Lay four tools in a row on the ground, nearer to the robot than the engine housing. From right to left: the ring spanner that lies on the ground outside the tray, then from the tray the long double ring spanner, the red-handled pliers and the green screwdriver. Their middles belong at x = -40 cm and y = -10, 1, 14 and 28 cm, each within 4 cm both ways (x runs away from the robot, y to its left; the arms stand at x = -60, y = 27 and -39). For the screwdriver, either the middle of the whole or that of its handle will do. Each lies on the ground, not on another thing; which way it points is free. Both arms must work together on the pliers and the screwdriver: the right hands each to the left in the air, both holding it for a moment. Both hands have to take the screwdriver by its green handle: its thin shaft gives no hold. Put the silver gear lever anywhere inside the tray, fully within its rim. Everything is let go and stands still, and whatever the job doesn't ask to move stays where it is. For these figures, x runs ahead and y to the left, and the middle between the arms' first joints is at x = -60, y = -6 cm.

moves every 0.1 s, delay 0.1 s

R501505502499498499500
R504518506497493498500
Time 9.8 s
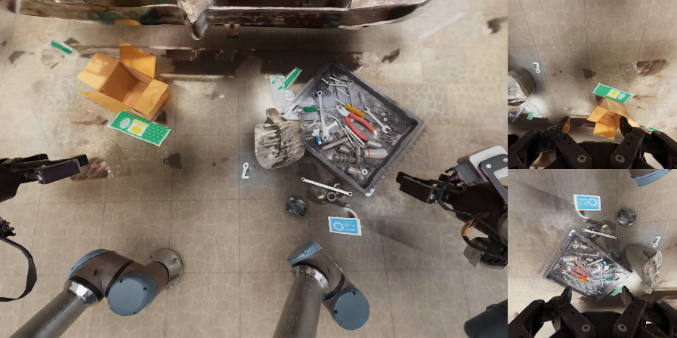C581 R590605260501589546400497507087 L396600272504587549400502505087

R507538513494486495500
R509564521491477493500
R507590526488468490500
R502614528485459488500
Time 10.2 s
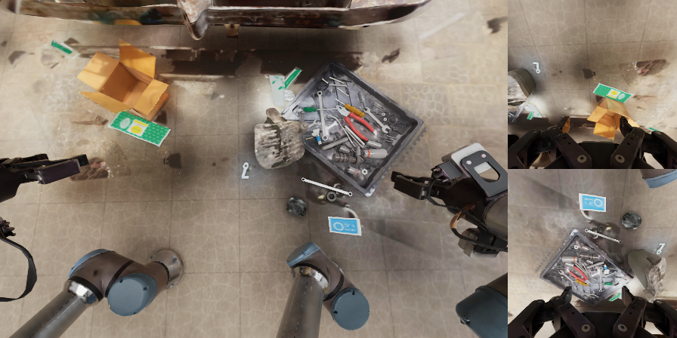C581 R592615264499591542400502494087 L396600272504587549400502505087

R494634525483451486500
R492609518486460489500
R483618511485457489500
R474623502485454489500
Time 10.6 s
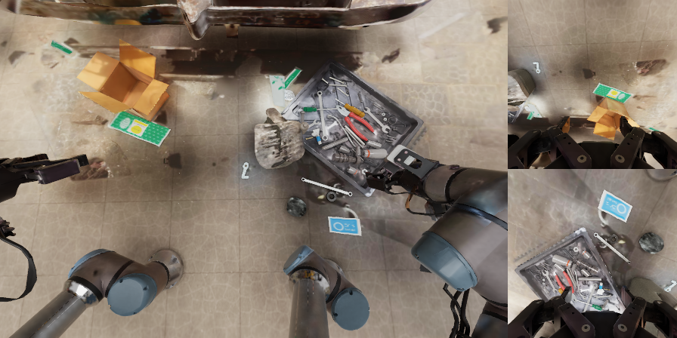C581 R591643269496596528410509458087 L396600272504587549400502505087

R477598499488463491500
R471606491487458491500
R466607483486456491500
R462609474485454492500
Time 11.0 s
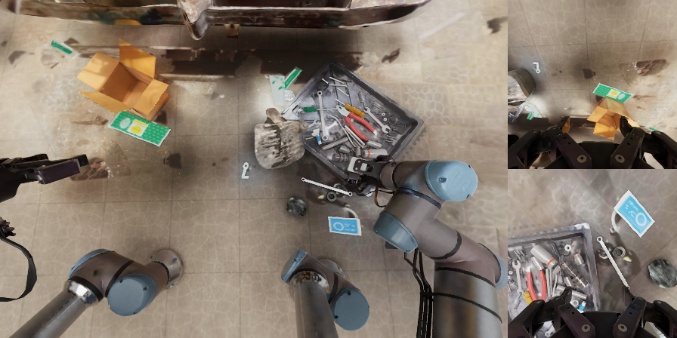C581 R585669269496599516430509429087 L396600272504587549400502505087

R461603468485455492500
R465588467487461494500
R473565472490470495500
R482542480494480497500
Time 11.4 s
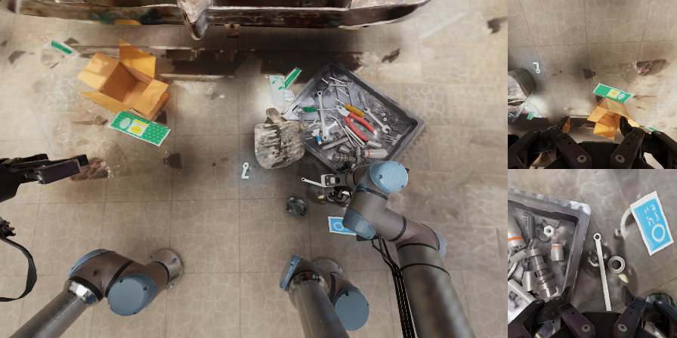C581 R576693262499600503460502408087 L396600272504587549400502505087

R490524488496488498500
R495512493498494499500
R498506497499497500500
R499503498
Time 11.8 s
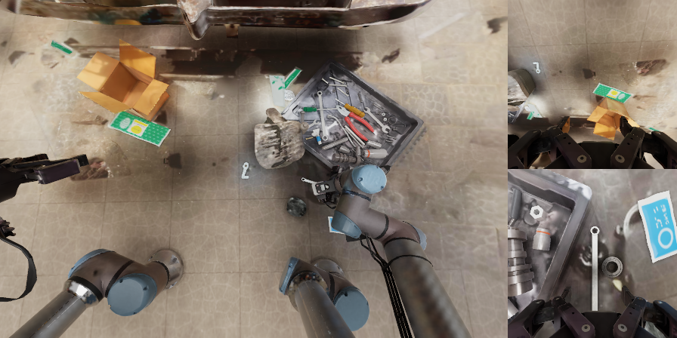C581 R574699259500600500469500405087 L396600272504587549400502505087

R499502499
hold
hold
hold
R500501500500500500460
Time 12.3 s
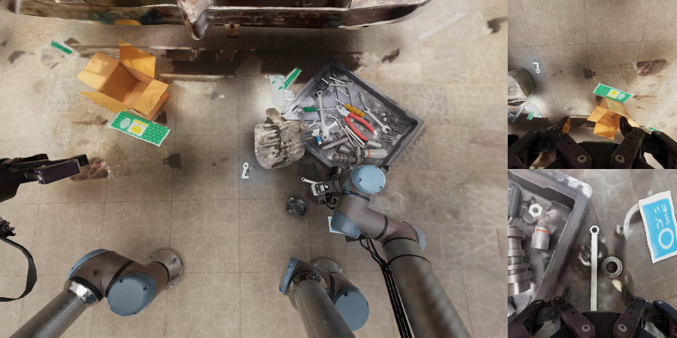C581 R574699259500600500469500405087 L396600272504587549400502505087

R501502500500500500460
R501503501500500500460
R501503501
R501503501500500500460
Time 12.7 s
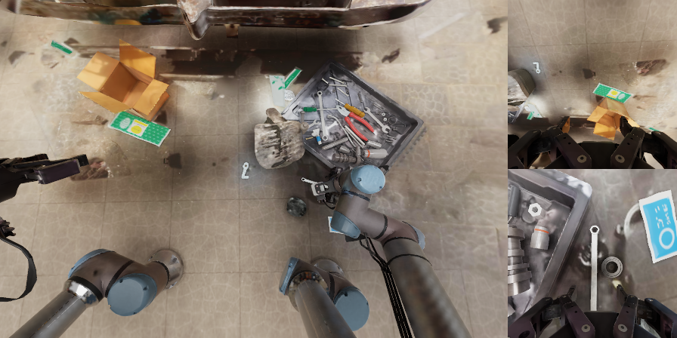C581 R574700259500600500469500405059 L396600272504587549400502505087

R501504501500500500471
R501504501500500500482
R501504501500500500482
R501504501500500500495
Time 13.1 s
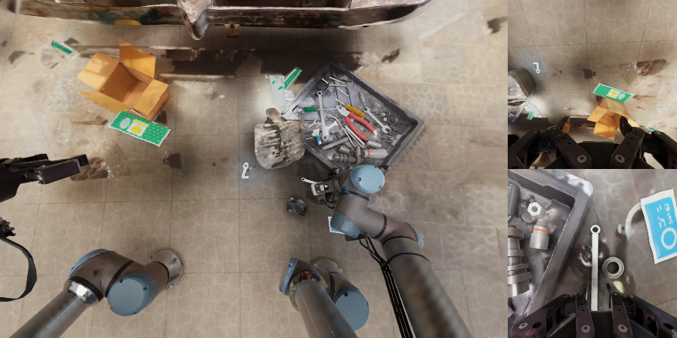C581 R574700260500600500470500405030 L396600272504587549400502505087

R501504501
R501504501
R501504501
R501504501
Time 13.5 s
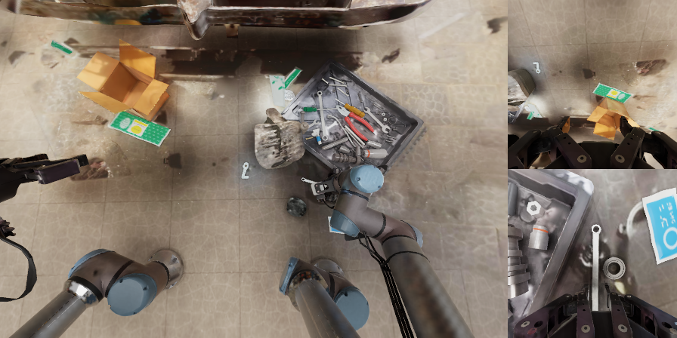C581 R574701260500600500470500405030 L396600272504587549400502505087

R501504501
R501503500
R501503500
R501503500
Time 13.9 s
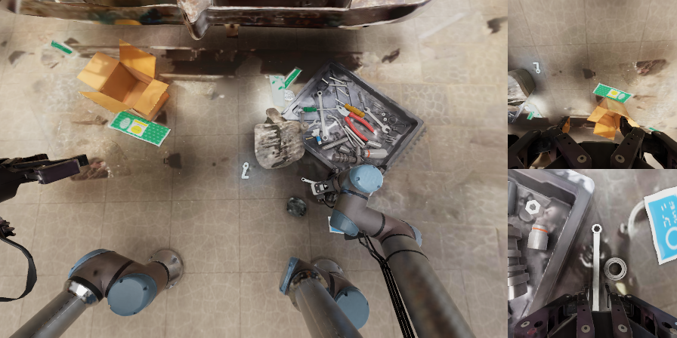C581 R574702260500600500470500405030 L396600272504587549400502505087

R501503500
R500502500
R500502500
R500502500
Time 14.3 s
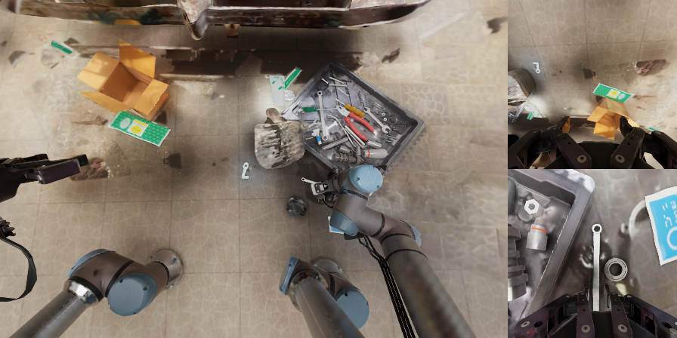C581 R575703260500600500470500405030 L396600272504587549400502505087

R500502500
R500502500
R500502500
R500502500
